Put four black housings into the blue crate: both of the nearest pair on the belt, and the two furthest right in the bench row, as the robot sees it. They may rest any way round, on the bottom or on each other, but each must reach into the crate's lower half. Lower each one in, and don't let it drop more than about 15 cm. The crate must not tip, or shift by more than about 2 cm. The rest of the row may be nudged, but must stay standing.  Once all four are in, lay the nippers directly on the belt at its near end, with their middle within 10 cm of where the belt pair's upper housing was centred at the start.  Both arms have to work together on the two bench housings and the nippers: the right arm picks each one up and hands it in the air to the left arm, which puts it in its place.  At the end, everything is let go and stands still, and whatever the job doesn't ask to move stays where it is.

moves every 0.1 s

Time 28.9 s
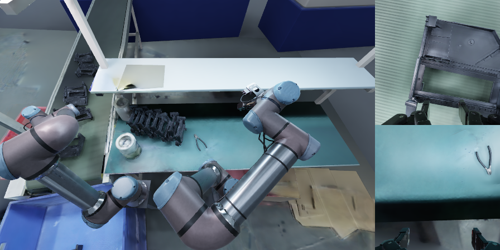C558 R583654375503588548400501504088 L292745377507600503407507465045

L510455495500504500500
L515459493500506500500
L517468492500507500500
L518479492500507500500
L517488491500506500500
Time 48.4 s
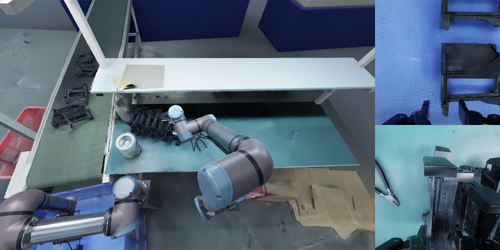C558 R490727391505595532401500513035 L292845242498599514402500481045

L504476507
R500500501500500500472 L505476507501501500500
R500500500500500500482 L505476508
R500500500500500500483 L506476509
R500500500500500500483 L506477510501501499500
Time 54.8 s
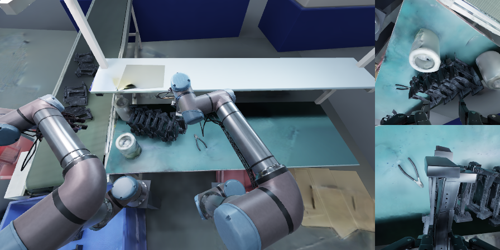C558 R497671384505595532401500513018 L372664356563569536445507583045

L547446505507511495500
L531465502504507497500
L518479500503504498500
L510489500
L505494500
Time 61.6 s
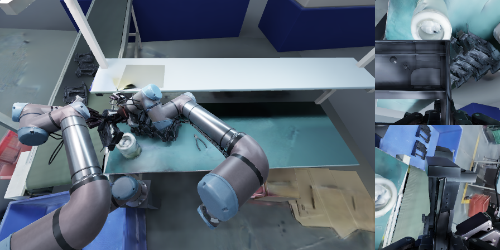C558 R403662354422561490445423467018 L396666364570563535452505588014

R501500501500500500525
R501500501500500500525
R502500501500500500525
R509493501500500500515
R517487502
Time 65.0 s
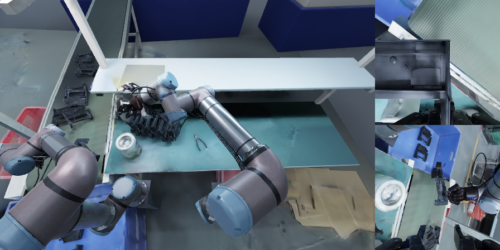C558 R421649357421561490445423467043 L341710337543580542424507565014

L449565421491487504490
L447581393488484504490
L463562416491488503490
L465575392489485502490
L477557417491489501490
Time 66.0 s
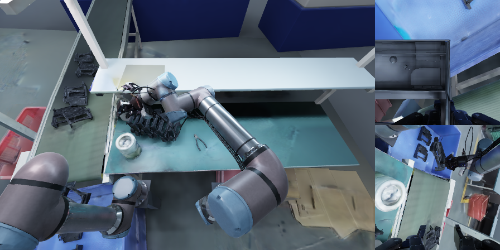C558 R421649357422561490445423467043 L322747284529589535410514540014

L505527456496495499490
L504518473498497500490
L503510486
L502505493
L502503497
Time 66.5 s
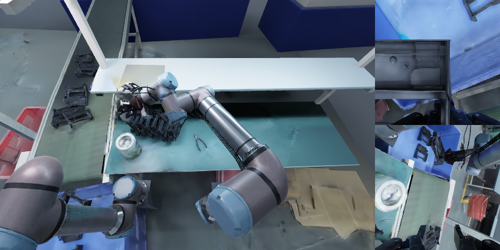C558 R421649357422561490445423467043 L322754273528590533408515536014

L502502498
L501501499
L501501500
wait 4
L497503498
L489512491498498501490
L477526480497496502490
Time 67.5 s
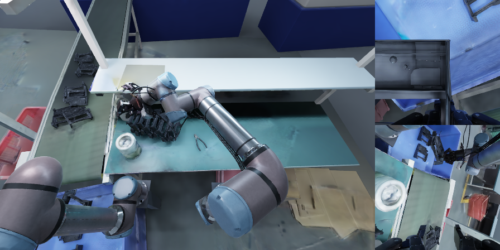C558 R421649357422561490445423467043 L322755272528590533408515536014

L463544465495493503490
L452564450493490504490
L445585434492487505490
L456571444493489505490
L457587433492488505490
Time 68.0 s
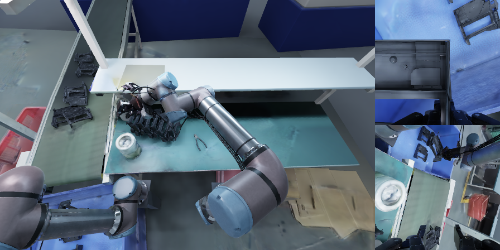C558 R421649357422561490445423467043 L309774258521593529404513526014

L461603422491486506490
L471585435493489505490
L476603423491486505490
L485618415490485506490
L491596431492487504490
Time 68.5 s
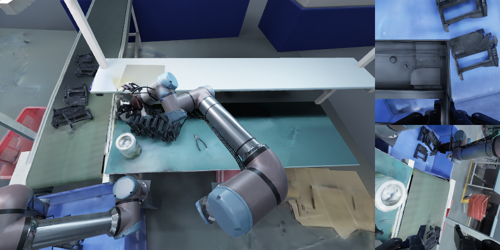C558 R421649357422561490445423467043 L300803237512597523401509512014

L501611423491486505490
L513621420490485505490
L514598436492488504490
L524606433491486504490
L534608436491486504490
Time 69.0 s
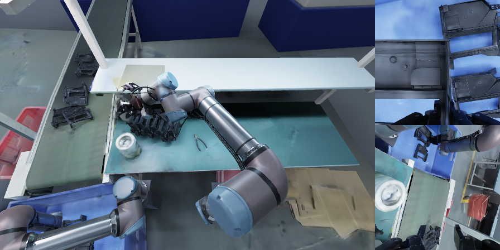C558 R421649357422561490445423467043 L302836215505599515400505497014

L530585450493489503490
L536586452492488503490
L539580458493489502490
L539574463493490502490
L533559471495492502490
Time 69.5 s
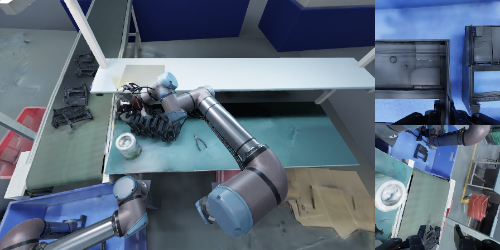C558 R421649357422561490445423467043 L312859202501600509401502486014

L524540481496494501490
L514524489498497501490
L508512494
L503506496
L501502498
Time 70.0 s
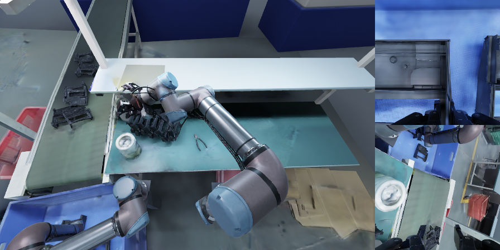C558 R421649357422561490445423467043 L317869198499600506402500482014

L500501498
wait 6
R501503502500500499500
R505514508500503495500
R512531518500506490500
R520550531501511483500
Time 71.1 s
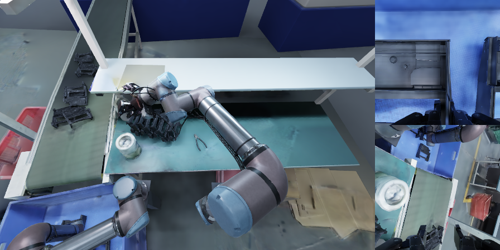C558 R421650358423563491443425467043 L317870197499600505402500481014

R531569542502515477500
R543584551503519471500
R556593558504523467500
R568597561505525464500
R556575547504520471500
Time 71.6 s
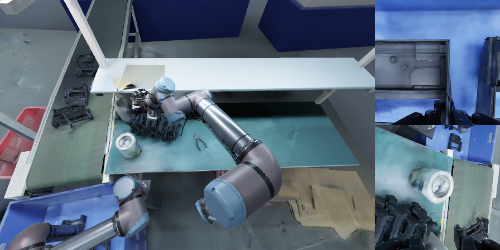C558 R435676374445583507417447480043 L317870197499600506402500482014

R563573547505520470500
R570569546506520469500
R579568547508522466500
R584563546509522465500
R583554542509521467500
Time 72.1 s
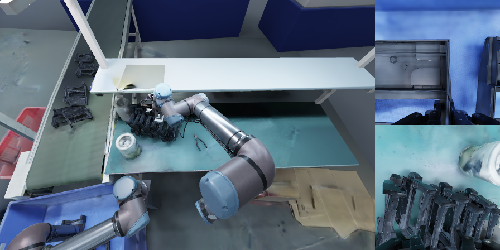C558 R456696388479595522402479498043 L317870197499600506402500482014

R576543535509518470500
R565532528508515475500
R549522520506511482500
R532514513504507488500
R519509507502504493500
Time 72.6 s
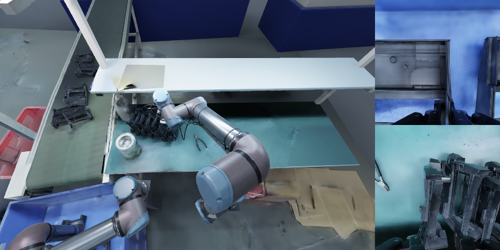C558 R474706395505595530401502511043 L317869197499600505402500481014

R510505504501502496500
R505503502
R502502501
R501502500
hold
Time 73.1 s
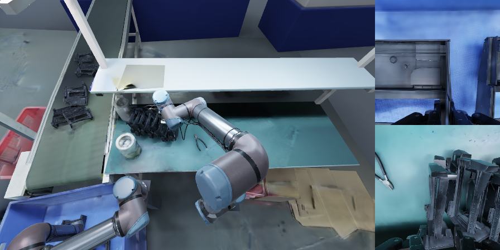C558 R476706396509595531401505513043 L317869197499600505402500481014

hold
hold
hold
hold
R499503500 L500500500500500500531
R499507500500500499500 L500499500500500500531
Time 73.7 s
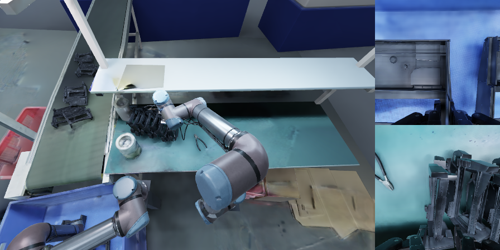C558 R476707396509595530401505513043 L317869197499600505402500481014

R500513500499500498500 L500499500500500500531
R500517500 L500498500500500500531
R501520501499500497500 L500496500500500500527
R501521501 L501495500500500500513
R501522503 L501490500
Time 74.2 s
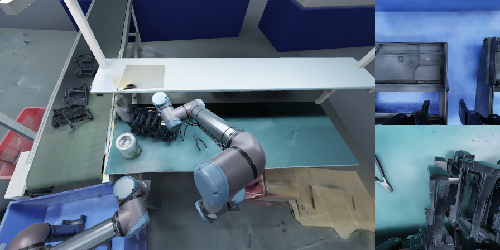C558 R476712396511595529401507512043 L317869197499600505402500481045

R502522504 L501485501
R502522506 L501481501
R503522506 L501478501
R503522507 L501476501
R503522507 L500476500
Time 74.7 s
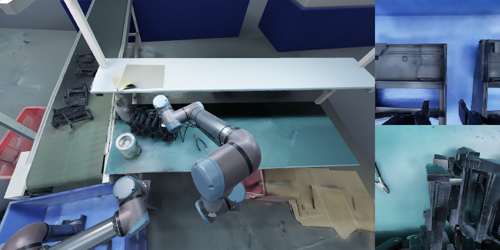C558 R476719397511595529401508512043 L317863197499600505402500481045

R503522508 L500476501
R504522508 L500476501
R503520507 L501476502
R503518507 L501475502
R503514505 L502475503
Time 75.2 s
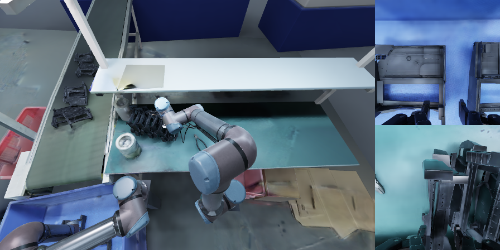C558 R477725399511595529401508512043 L317856197499600505402500481045

R502510504 L502475504
R502506503500500499460 L502476505
R501504502500500499460 L502476505501501499500
R501502502500500499460 L503477506
L503477507
